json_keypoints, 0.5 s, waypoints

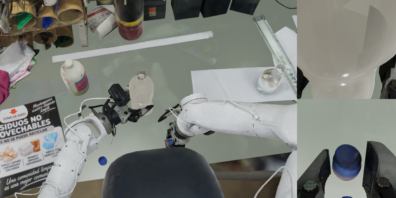R 394 -115 16, -3 26 -97, -99 -13 0, 34. L 544 -41 88, 50 -86 -10, -87 -50 0, 77. Camera 60 10 1230, 38 -6 -92, -14 -99 0
{"right": {"points": [397.4, -145.4, 132.0, 420.2, -111.2, 16.1, 367.1, -118.2, 15.9]}, "left": {"points": [484.5, 62.2, 100.5, 502.3, -65.3, 88.0, 586.1, -17.0, 88.4]}}

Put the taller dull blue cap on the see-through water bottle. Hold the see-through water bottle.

{"right": {"points": [398.6, -147.9, 172.0, 406.4, -111.9, 57.4, 386.5, -114.4, 57.0]}, "left": {"points": [468.8, 66.6, 128.9, 508.8, -49.3, 116.5, 556.3, -19.4, 116.9]}}
